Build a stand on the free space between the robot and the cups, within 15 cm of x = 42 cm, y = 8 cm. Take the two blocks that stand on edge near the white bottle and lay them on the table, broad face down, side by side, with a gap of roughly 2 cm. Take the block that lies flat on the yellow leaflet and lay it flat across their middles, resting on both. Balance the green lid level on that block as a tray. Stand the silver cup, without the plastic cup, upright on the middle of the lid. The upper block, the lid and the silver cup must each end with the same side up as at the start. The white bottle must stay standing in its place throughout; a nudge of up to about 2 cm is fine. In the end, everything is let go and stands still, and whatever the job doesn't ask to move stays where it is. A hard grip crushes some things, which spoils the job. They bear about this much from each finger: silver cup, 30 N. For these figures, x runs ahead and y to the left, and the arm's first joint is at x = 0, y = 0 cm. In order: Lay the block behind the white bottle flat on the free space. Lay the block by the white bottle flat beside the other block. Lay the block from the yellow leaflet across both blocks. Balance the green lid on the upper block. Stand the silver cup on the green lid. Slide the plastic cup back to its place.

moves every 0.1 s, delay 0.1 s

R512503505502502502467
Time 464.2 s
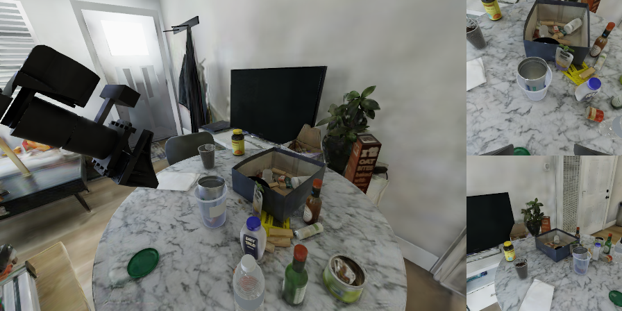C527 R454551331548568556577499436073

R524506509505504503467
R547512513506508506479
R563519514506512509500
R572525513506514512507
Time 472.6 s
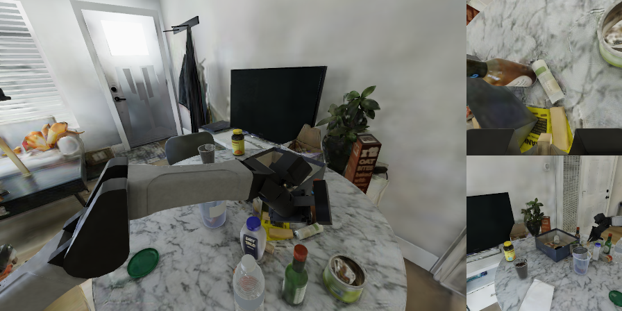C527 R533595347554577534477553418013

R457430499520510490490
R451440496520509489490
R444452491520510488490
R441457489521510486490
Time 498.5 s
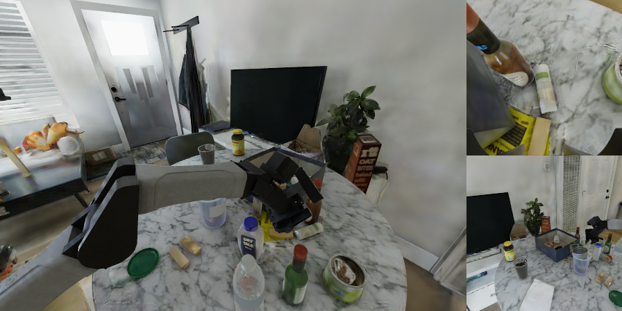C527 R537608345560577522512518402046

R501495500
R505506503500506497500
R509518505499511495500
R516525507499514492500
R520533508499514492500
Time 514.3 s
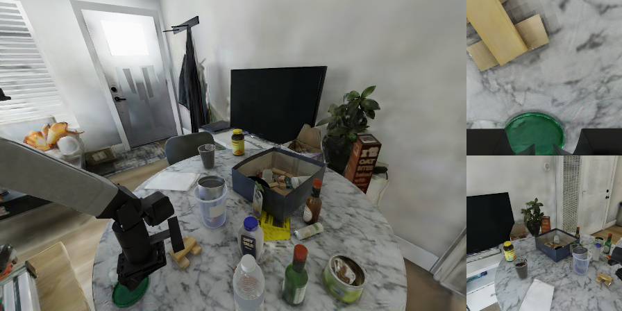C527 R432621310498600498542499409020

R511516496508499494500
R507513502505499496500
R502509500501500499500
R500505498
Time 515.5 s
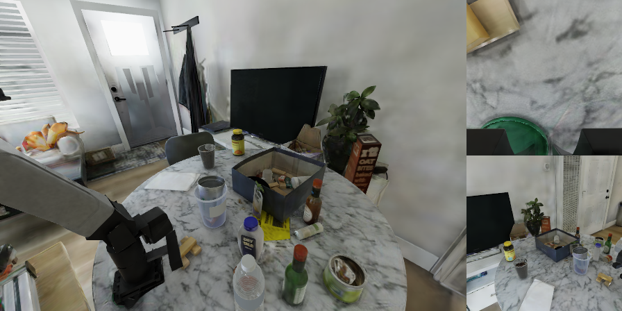C527 R432626307500600500542500409020

R500501499500500500479
R501501497499500500488
hold
hold
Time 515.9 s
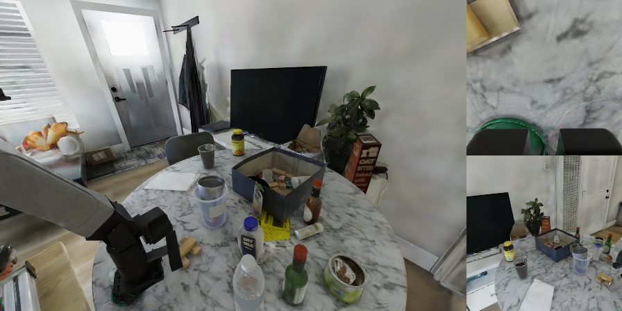C527 R432626307499600500542501409002

hold
R499490498
R498479497498501501498
R506469502497504502498
R516460509497506503498
R534459525499508501498
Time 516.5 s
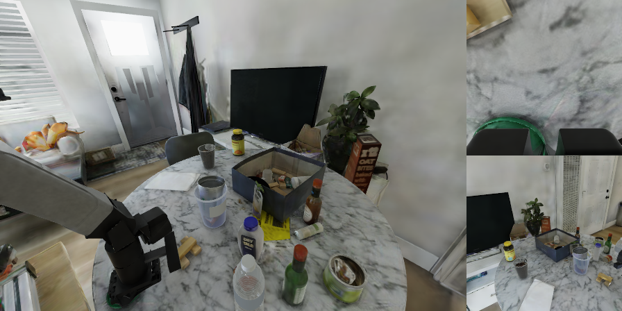C527 R432621306496600496540498409002

R542462533501510500498
R544468535500510501498
R542472533499511502498
R538481531499510503498
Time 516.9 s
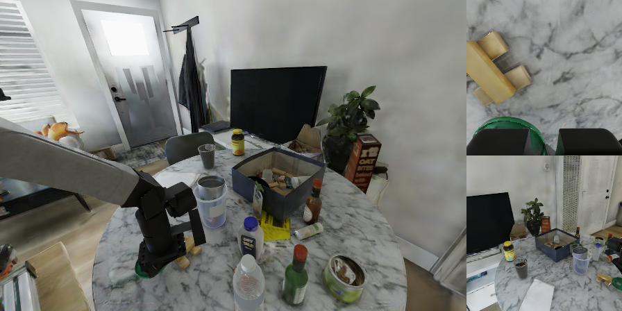C527 R449612318499600499532499405002

R534488529499509503498
R527500524500506501498
R523508522503503498498
R513509514503502498498
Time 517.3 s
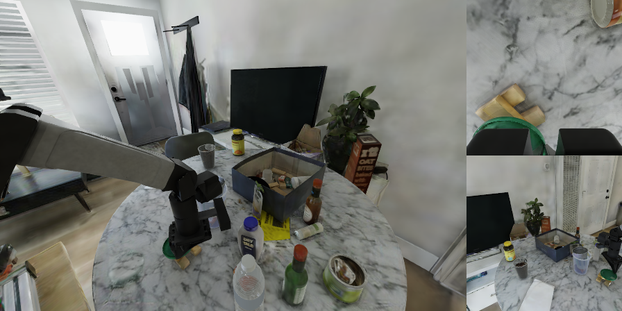C527 R460614326499600499527499404002

R509508510502501498498
R507504509503501498498
R507502509503501497498
R505500507503501498498
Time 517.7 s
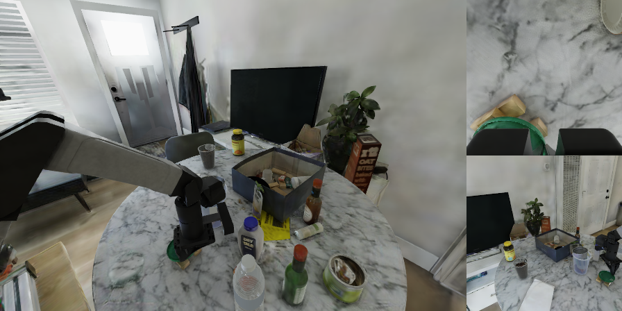C527 R461617327499600499527499404002

R502499505502501499498
R500499503
R499499502
R499498502
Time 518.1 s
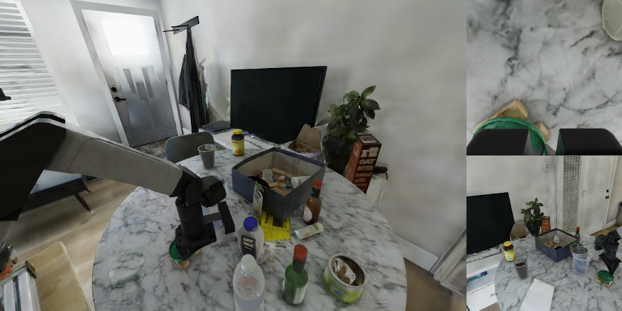C527 R462618328500600500527500404002

R499498503
R499498503
R499498503
R499498502
R500498502
R500498502
R500498502
R500498502
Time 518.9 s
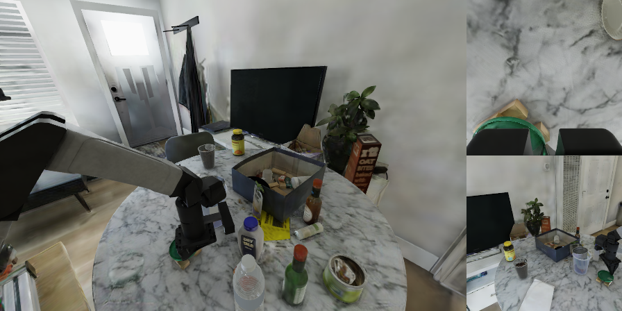C527 R462618328500600500526500403002

R500498501
R500498501
R501498501
R500498501
R500498501
R501498501
R501498501
R501499501
R501499501
R501499501
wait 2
R500499500500500500514
R500499499500501500514
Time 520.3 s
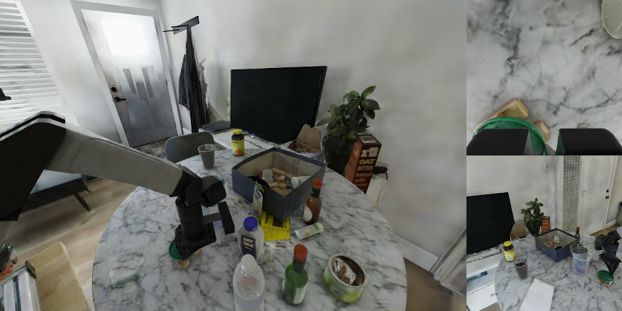C527 R462618328500600500526500403002

R500498499500501500514
hold
R500494500
R500489500
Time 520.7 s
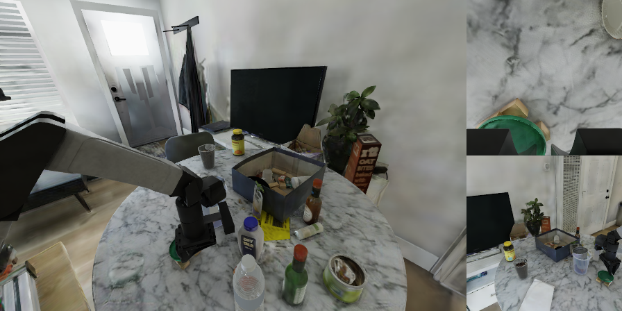C527 R462617328500600500526500403017

R499482499499500501500
R497476497
R495467500499497499500
R494460504500493496500
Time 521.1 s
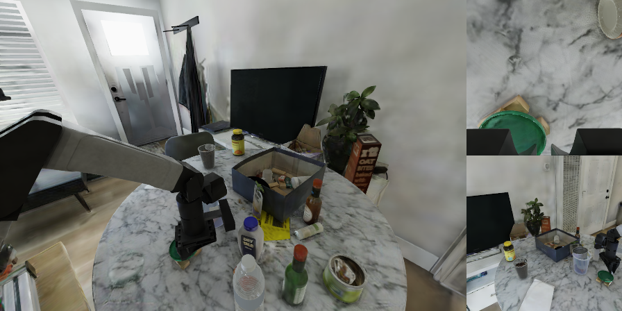C527 R462613328498600499526499403017

R496449515502488491511
R497442525503483487511
R498439534503479484508
R500440537503477482500
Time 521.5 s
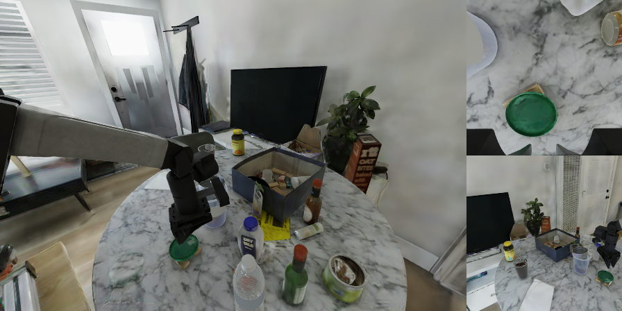C527 R461598337508600504539501408029

R501441542503475481500
R502442545503473480500
R505452551503472480500
R507466554501471481500
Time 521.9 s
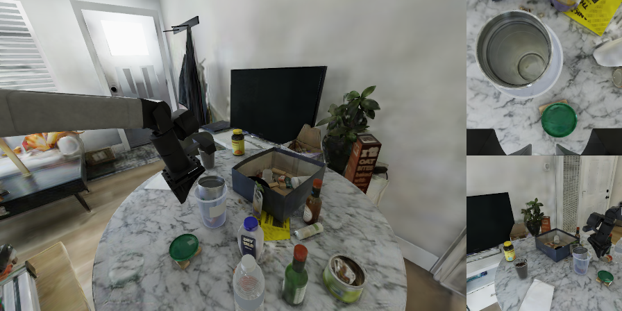C527 R461577356526594520563499422029

R510486551500474483500
R512499547500477484500
R508508532499484490500
R506509526501490494500
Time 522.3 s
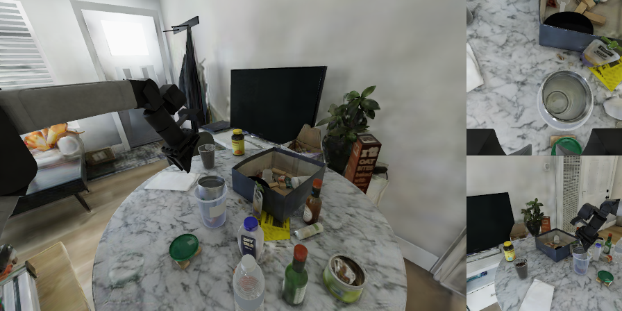C527 R462571373533589532579492440029

R506507516500495496500
R504506509500497498500
R504506505
R503507503
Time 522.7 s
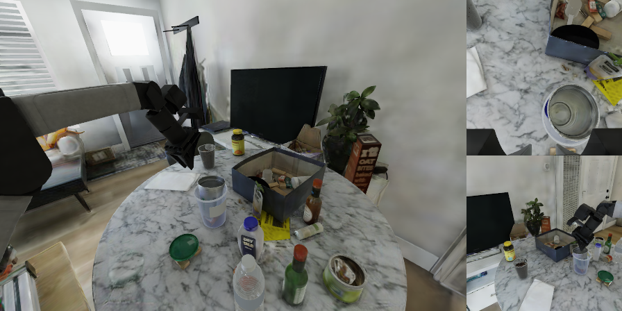C527 R463572376534588534581491442029

R502507503
R502507503
R502507503
R501506502
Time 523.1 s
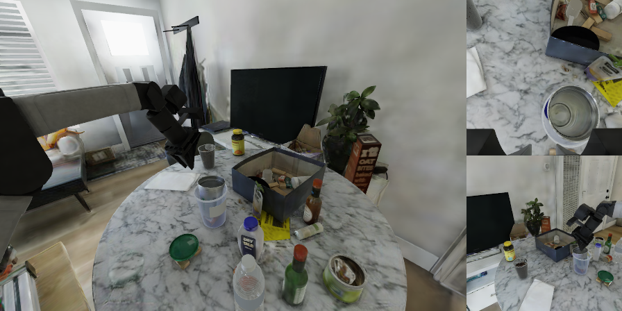C527 R463572376534588534582491443029

R501504501
hold
hold
hold
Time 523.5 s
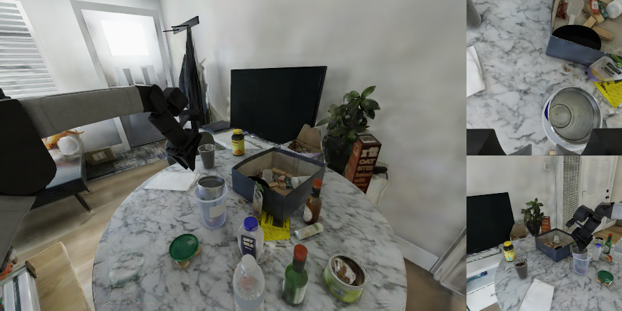C527 R463573377534588534582491443029

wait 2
R509510499499502498500
R518520499498503496500
R523529504498503496500
R525536508497502496500
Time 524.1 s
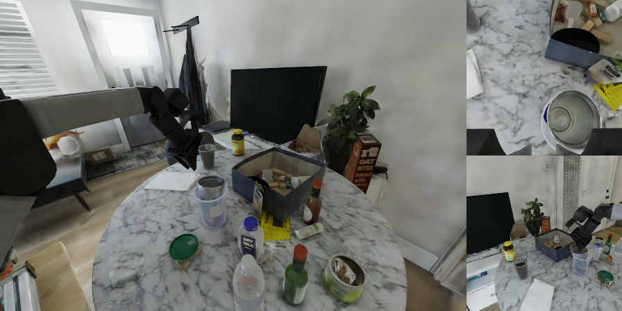C527 R466576378536587535581489443029

R523532512500501497500
R518522515503500498500
R510514511502500499500
R504512506500500501500
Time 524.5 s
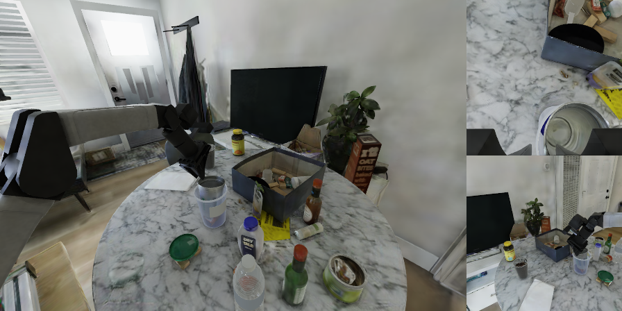C527 R470586381537587533581487443029

R502510502
R500507500
R500502499
hold
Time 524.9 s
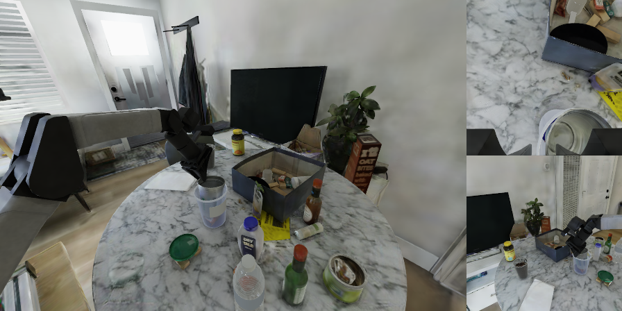C527 R471589382537587532581487443029

hold
R500500500500500501471
R500500500500500501471
R500500499500500501485
